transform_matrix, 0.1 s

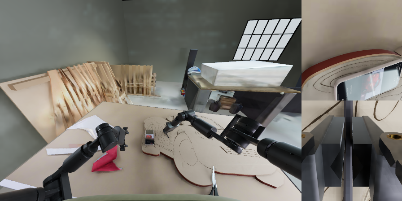R 743 -141 46, 43 16 -89, 34 -94 -1, 5. L 592 179 136, 50 -10 -86, 87 0 50, 76. Base. Camera 112 -1 751, 87 0 -50, 0 -100 0
right matrix: 0.836 0.340 0.432 0.743 0.299 -0.941 0.161 -0.141 0.461 -0.006 -0.887 0.046; gripper: 0.005
left matrix: 0.054 0.865 0.498 0.592 0.995 -0.003 -0.102 0.179 -0.087 0.501 -0.861 0.136; gripper: 0.076
base: 0.000 0.000 0.000

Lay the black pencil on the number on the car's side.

right matrix: 0.834 0.339 0.436 0.745 0.296 -0.941 0.165 -0.139 0.466 -0.008 -0.885 0.046; gripper: 0.000
left matrix: 0.055 0.865 0.499 0.592 0.995 -0.005 -0.101 0.180 -0.085 0.502 -0.860 0.136; gripper: 0.078
